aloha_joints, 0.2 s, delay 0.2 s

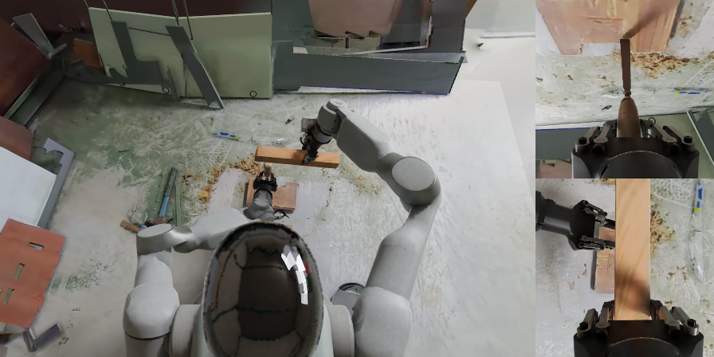R joints 33 67 -88 55 39 -21 -59, 622 -117 322, 3 22 -98, 100 3 4, 44. L joints 21 -71 51 -72 109 -1 52, 616 13 190, 82 -5 -57, 8 100 2, 32. Camera -11 1 1506, 42 1 -91, 5 -100 2
[0.358, -1.245, 0.892, -1.259, 1.895, -0.011, 0.901, 0.33, 0.568, 1.177, -1.538, 0.968, 0.679, -0.358, -1.028, 0.46]

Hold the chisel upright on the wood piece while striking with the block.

[0.355, -1.246, 0.889, -1.265, 1.898, -0.005, 0.903, 0.00, 0.567, 1.176, -1.534, 0.964, 0.680, -0.358, -1.031, 0.00]
